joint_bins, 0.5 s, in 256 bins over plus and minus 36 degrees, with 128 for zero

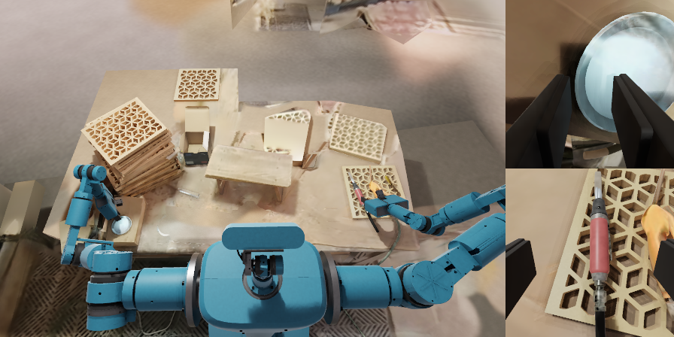R joints 4 29 96 109 -50 -43 -28, 441 -509 141, 68 15 -72, 21 -98 0, 72. L joints -110 -52 98 -93 -50 117 48, 387 638 95, -19 -11 -97, -84 -49 23, 23. Camera -141 15 1314, 54 0 -84, -1 -100 -1

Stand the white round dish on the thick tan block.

128 128 128 128 128 128 128 254 109 133 125 118 112 156 116 255
